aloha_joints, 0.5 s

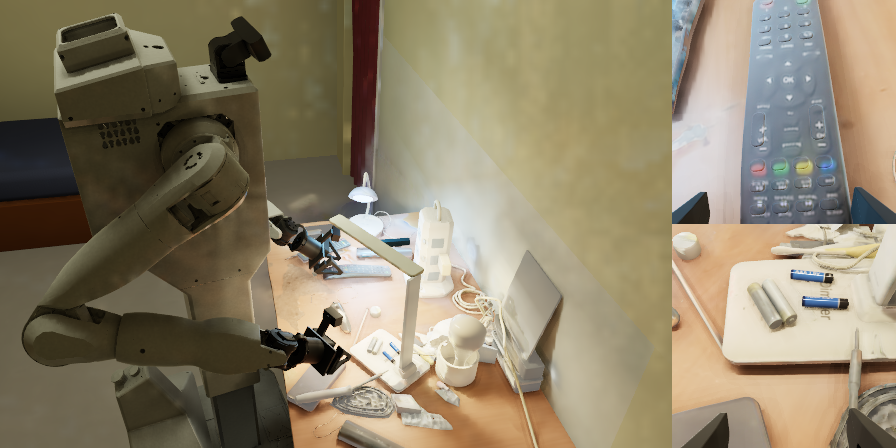R joints 59 -1 -23 133 -1 -17 35, 229 -310 114, 78 25 -58, 31 -95 0, 54. L joints -5 43 -50 -119 43 26 -42, 386 83 41, 73 -20 -65, -33 -94 -8, 64. Camera -140 -1201 1141, 31 77 -56, 93 -37 0
[-0.094, 0.752, -0.875, -2.072, 0.759, 0.446, -0.725, 0.71, 1.022, -0.024, -0.407, 2.326, -0.016, -0.305, 0.613, 0.60]

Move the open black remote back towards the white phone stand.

[-0.001, 0.782, -0.782, -2.051, 0.840, 0.614, -0.631, 0.71, 1.022, -0.024, -0.407, 2.326, -0.016, -0.305, 0.613, 0.60]
